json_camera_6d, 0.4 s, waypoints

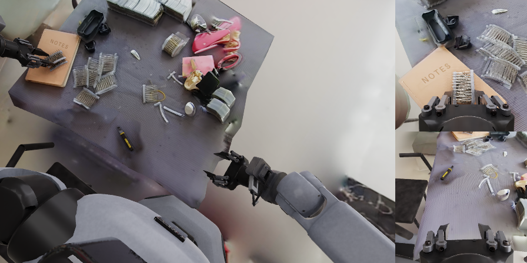R 39 91 878, -61 -16 78, 52 -82 24, 57. L -496 -241 1027, 39 0 92, 55 80 -23, 40. Camera 970, 0 -28 -96
{"right": {"position": [0.039, 0.091, 0.878], "rotation": [-0.599, -0.552, -0.580, 0.524, -0.818, 0.237], "gripper": 0.057}, "left": {"position": [-0.496, -0.241, 1.027], "rotation": [0.737, -0.601, -0.310, 0.554, 0.799, -0.233], "gripper": 0.040}}

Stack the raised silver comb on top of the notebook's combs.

{"right": {"position": [0.041, 0.090, 0.879], "rotation": [-0.600, -0.555, -0.577, 0.528, -0.816, 0.235], "gripper": 0.058}, "left": {"position": [-0.496, -0.240, 1.029], "rotation": [0.736, -0.601, -0.313, 0.553, 0.799, -0.234], "gripper": 0.031}}
